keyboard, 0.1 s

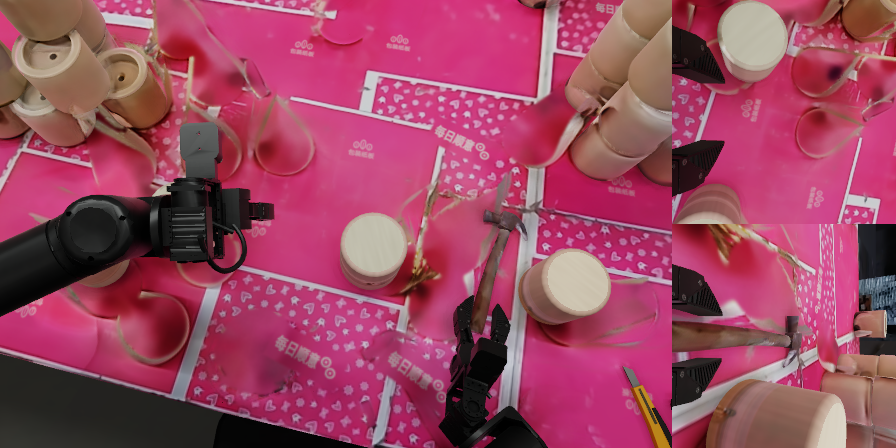R 294 1002 154, 30 51 81, 94 -1 -34, 46. L -159 777 272, -2 95 30, 100 0 4, 62. Camera 1021, 0 95 31, 100 0 0

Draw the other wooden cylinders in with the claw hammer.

R> z3 L> x1
